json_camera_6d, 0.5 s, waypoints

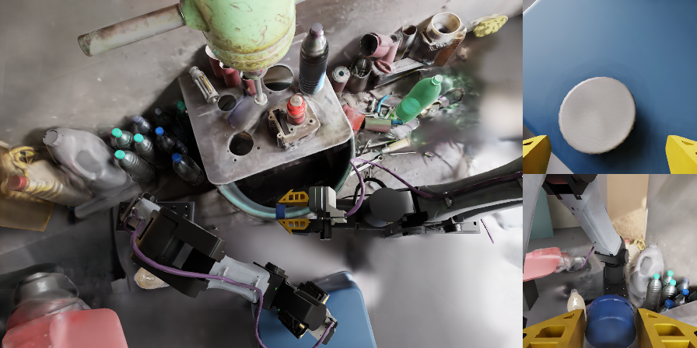R 45 74 600, -100 -2 9, 5 -96 28, 29. L 132 362 793, 51 57 64, -61 77 -19, 72. Camera 812, -9 -29 -95
{"right": {"position": [0.045, 0.074, 0.600], "rotation": [-0.079, -0.285, -0.955, 0.048, -0.958, 0.282], "gripper": 0.029}, "left": {"position": [0.132, 0.362, 0.793], "rotation": [0.602, 0.294, -0.743, -0.612, 0.767, -0.192], "gripper": 0.072}}

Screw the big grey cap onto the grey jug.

{"right": {"position": [0.045, 0.074, 0.600], "rotation": [-0.079, -0.284, -0.955, 0.047, -0.958, 0.281], "gripper": 0.019}, "left": {"position": [0.152, 0.369, 0.795], "rotation": [0.628, 0.195, -0.753, -0.518, 0.827, -0.218], "gripper": 0.073}}
